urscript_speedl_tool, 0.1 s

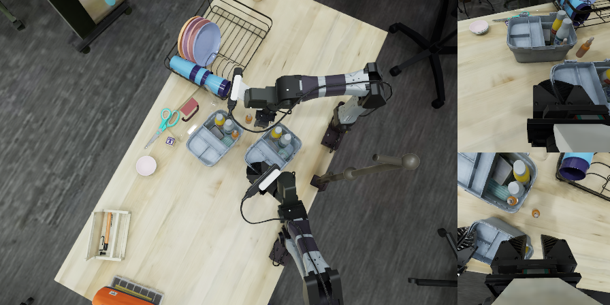R 104 1092 351, -21 97 8, 17 -4 98, 36. L 75 1153 165, -59 51 62, 73 1 69, 5. Camera 1244, -1 98 19, 100 1 0

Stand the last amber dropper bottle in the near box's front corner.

speedl(in_tool([0.091, 0.040, 0.018, 0.01, -0.04, 0.12]), a=5) # right
rq_move(159) # right
speedl(in_tool([0.000, 0.000, 0.000, 0.00, 0.00, 0.00]), a=5) # left
rq_move(255) # left
